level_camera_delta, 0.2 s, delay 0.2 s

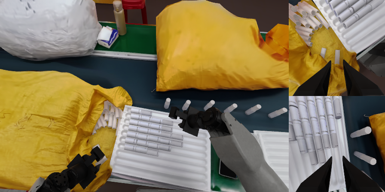R 156 667 190, -33 92 23, 33 -11 94, 29. L -206 673 23, 25 91 34, 70 8 -71, 33. Camera 767, -1 90 43, 100 1 0

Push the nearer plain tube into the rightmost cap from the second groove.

R466522516490485480501 L488523495494506506499
